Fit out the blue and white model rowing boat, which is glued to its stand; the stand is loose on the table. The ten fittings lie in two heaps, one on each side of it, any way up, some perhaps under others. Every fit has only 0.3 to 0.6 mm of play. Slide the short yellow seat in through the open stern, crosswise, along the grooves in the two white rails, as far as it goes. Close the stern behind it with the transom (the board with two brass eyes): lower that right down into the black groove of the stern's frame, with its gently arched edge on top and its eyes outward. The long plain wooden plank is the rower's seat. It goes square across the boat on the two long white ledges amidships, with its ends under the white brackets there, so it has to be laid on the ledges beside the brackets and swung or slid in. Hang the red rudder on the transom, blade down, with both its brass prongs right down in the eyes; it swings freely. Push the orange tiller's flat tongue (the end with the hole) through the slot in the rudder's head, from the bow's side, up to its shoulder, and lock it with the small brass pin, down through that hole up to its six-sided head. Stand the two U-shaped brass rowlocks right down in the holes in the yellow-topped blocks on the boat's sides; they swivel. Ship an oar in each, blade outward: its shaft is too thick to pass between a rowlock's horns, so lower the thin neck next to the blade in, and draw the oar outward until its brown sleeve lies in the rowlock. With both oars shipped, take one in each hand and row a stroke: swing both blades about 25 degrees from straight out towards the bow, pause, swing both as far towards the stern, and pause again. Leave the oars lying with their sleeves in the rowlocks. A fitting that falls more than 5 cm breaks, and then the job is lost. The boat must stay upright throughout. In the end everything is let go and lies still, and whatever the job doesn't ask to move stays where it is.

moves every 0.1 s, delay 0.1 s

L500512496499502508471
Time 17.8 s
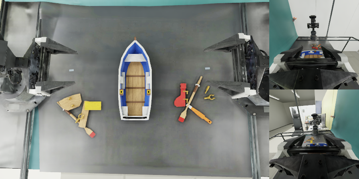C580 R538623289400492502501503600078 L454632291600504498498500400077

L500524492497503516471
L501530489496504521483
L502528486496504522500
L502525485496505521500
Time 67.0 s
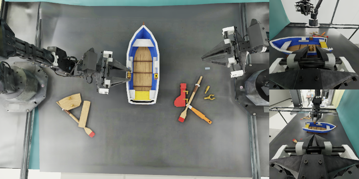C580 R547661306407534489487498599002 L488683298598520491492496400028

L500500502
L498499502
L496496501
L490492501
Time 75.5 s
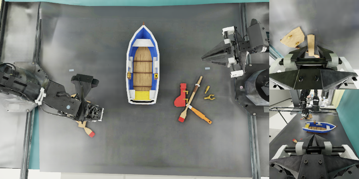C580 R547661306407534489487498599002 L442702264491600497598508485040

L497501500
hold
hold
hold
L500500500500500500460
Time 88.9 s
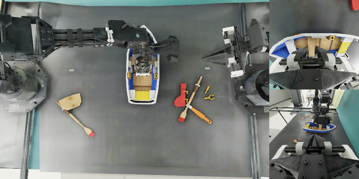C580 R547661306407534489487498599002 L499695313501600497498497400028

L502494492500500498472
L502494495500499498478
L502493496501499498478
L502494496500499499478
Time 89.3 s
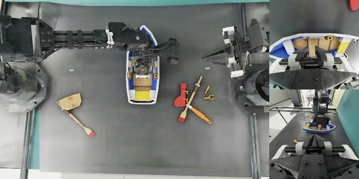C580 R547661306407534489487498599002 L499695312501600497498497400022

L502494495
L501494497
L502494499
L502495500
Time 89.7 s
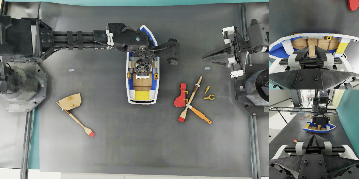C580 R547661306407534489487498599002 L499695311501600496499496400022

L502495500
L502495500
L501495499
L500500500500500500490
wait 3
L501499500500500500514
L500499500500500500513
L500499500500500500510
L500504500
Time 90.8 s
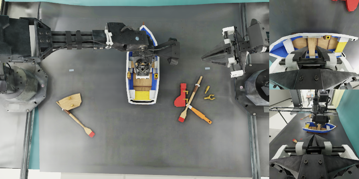C580 R547661306407534489487498599002 L499693310502600497499497400033

L499507502
L499506502
L500502501
L499498501
L499490501
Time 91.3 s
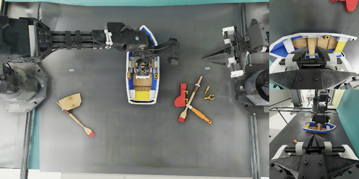C580 R547661306407534489487498599002 L499693310502600496498497400034

L500484501
L495472499499496499500
L490463498499492499500
L482464495497485499500
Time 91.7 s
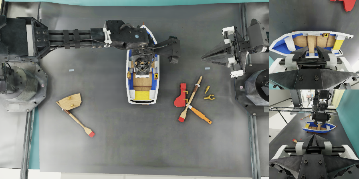C580 R547661306407534489487498599002 L498687310501600496501496400034

L475472492496481500500
L470479490495479501492
L469483490495479501492
L469487490495478502495
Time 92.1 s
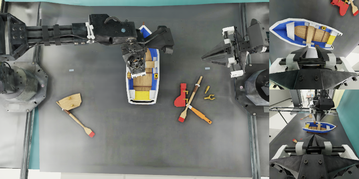C580 R547661306407534489487498599002 L491677307503600492525492403029

L469490490495478502500
L469494490495479503500
L469496491495479503500
L469498491495479504500
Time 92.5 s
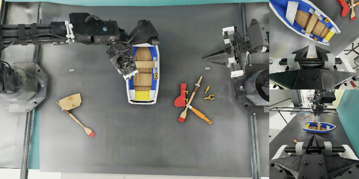C580 R547661306407534489487498599002 L481672302504599488550487414026

L469500491495478504500
L470501492495478505500
L469502492495478505500
L469503492494479506500
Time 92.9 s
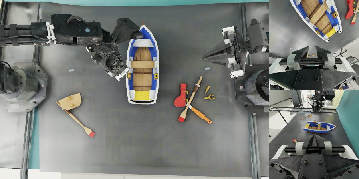C580 R547661306407534489487498599002 L471670298504599483571485432026

L469505491494479506500
L469507492495478506500
L469507492495478507500
L470508492495478507500
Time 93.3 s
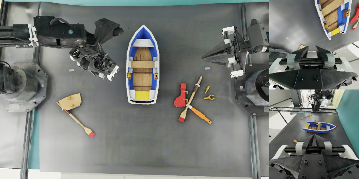C580 R547661306407534489487498599002 L462670294505598479588486454026

L469510492495478508500
L470511493495478508500
L470511492494479508500
L470513492494479509500
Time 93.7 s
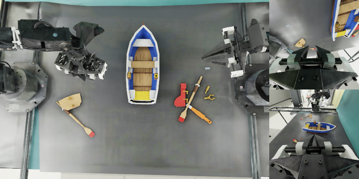C580 R547661306407534489487498599002 L452670291505597475597490479026

L470515492494479510500
L470517492495479511500
L470518492495479512500
L470521491495479513500
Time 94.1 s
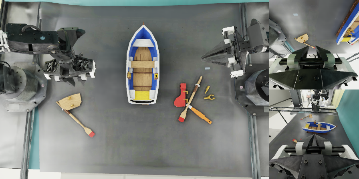C580 R547661306407534489487498599002 L443673287504596471600498505026

L471523491494480514500
L472524492495481514500
L474524493495483514500
L479521495496487512500
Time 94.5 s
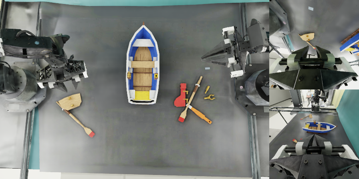C580 R547661306407534489487498599002 L435678284500594467595510528026

L485520496497491509500
L488520496498494508500
L489520497498495507500
L490519497498497507500
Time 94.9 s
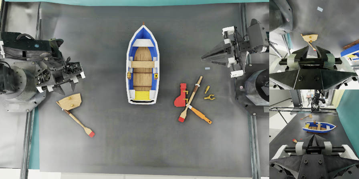C580 R547661306407534489487498599002 L432682283498594465592516537026

L490517497498497507500
L490517496498497507500
L490517496499497507500
L490517496499498506500
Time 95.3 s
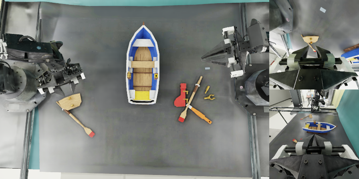C580 R547661306407534489487498599002 L431685282498593464590518540026

L491514497499499506500
L491511497498500506500
L491510497498500506500
L492509498498500505500
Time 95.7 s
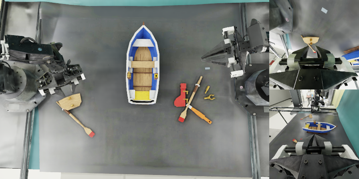C580 R547661306407534489487498599002 L431686282498593464589518541026

L492509498499500505500
L492509499499500505500
L494506499499500504500
L496503499
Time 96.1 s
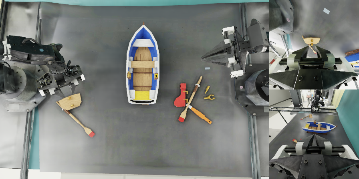C580 R547661306407534489487498599002 L429688282495593463589521541026

L497502500
hold
hold
hold
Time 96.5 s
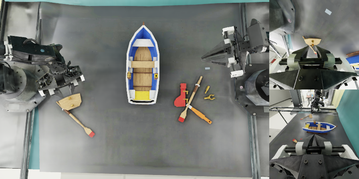C580 R547661306407534489487498599002 L428688281493593463588523541026

hold
L500503500
L499506499500501501500
L499507499
L499507499500501502500
L499508498
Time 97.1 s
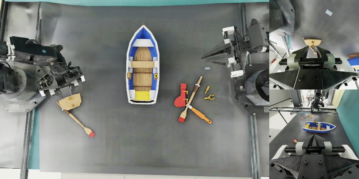C580 R547661306407534489487498599002 L428690281492593463588524541026

L500507498
L500507498
L499508497
L499508497
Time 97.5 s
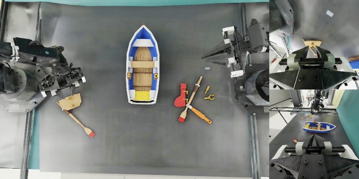C580 R547661306407534489487498599002 L428693281491592463588525541026

L500505498
L500502498
hold
hold
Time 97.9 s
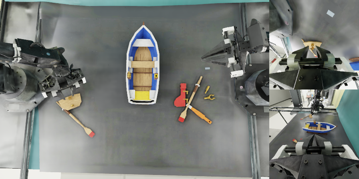C580 R547661306407534489487498599002 L428694281491592463588525541026

hold
hold
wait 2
L500503499
L500506499
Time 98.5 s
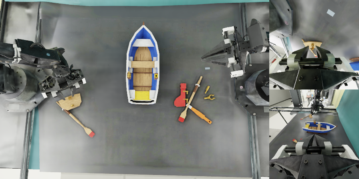C580 R547661306407534489487498599002 L428694280491592463588525541026

L500506498
L500506499
L499506499
L499506499
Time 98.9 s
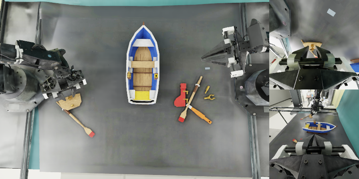C580 R547661306407534489487498599002 L428696280491592463588525540026

L499506498
L499505498
L500504499
L500503499
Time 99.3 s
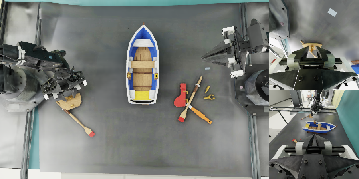C580 R547661306407534489487498599002 L427698280491592463588525540026

L500502500
hold
hold
hold
L499500500500500501474
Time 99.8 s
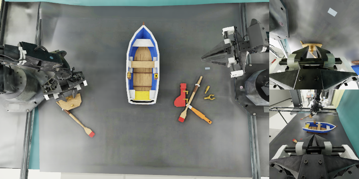C580 R547661306407534489487498599002 L427699279491592463588525540026

L500500500500500501474
L499500500500500500487
L500500500500500500490
L499500500500500500490
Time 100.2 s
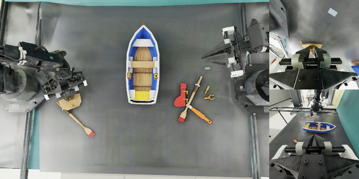C580 R547661306407534489487498599002 L427699279491592463588525540010

L499500500500500501490
L500497500
L500495500
L501490501
L504485500
L505479501
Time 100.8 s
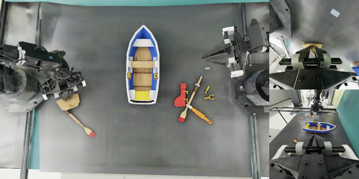C580 R547661306407534489487498599002 L426697279488592462588528540010

L506476501
L505482501
L505490501
L506495501
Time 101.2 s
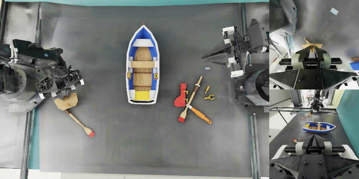C580 R547661306407534489487498599002 L426692279488592462588528540010

L506496501
L506496501
L506496501
L504497501
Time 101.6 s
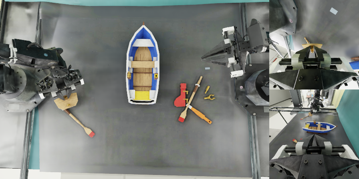C580 R547661306407534489487498599002 L426691279489592463588527540010

L503499500
hold
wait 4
R499502491502503499500 L503488500502504500490
R499505482504506497500 L506476499503507501490
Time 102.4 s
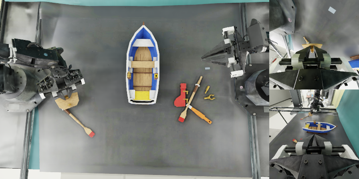C580 R547661306407534490488497599002 L427690279490592463588526540010

R499508471503505497500 L513474498506513501490
R500510470501504497500 L518478498509518501490
R501510473498503497500 L522483497512520501490
R502510474496503497500 L524484497513520500490
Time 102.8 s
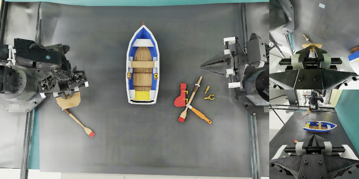C580 R546662298407537497494494600002 L433682279484595473593523528010

R502510475495502497500 L526485497514518500490
R502510475495501496500 L528484498515518500490
R501510477495501495500 L529485498516517500490
R502510477496501494500 L530485499517517499490
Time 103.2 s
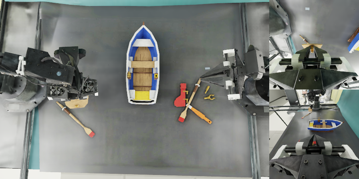C580 R546664289408540497497502600002 L442677277480598493597520510010

R501510477498500494500 L532485499518515498490
R502511477499501493500 L533485499519513498490
R502511477500502492500 L534487499520512498490
R501508476501503492500 L535487500522511498490
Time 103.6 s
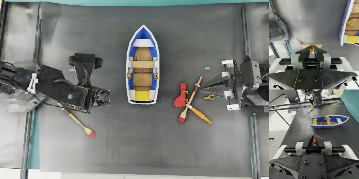C580 R547667281411546496499507600002 L453673276483597517598518496010

R499505476505505494500 L536489500522510497490
R498504475508506495500 L535490499523509497490
R498500483507503498500 L535492500523507497490
R497497493505501500500 L535493499523506497490
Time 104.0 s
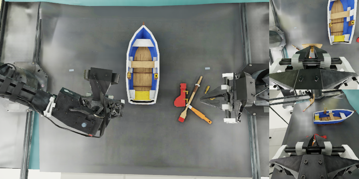C580 R547671273416554502505503600002 L465670275489589544598517490010

R497496500502501502500 L536495500524504496490
R497495500 L536495500524503495490
R497495499502499502500 L535497500524502494490
R497495498502499502500 L535497500523502494490
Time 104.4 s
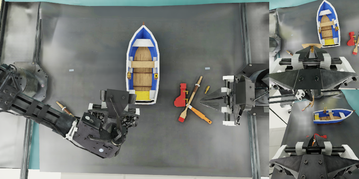C580 R547671273416554505507502600002 L477671274494574567598517490010

R498496498 L535498500523501492490
R499498499 L536498499523500491490
L534498500521499490490
L529498499518499490490
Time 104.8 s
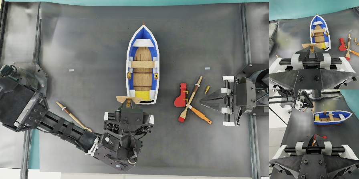C580 R546670272415553505506500600002 L489674273500554584599511493010

L524496500515499491490
L517498500510499493490
L511499500506499494490
L507499501504500495490
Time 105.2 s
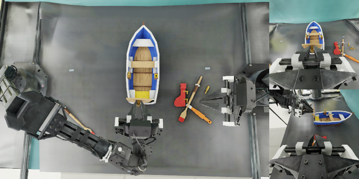C580 R546670272415553505506500600002 L496677273502541591600504495010

L506498500504500496490
L506496500503500496490
L506497500503500496490
L505497500503500496490
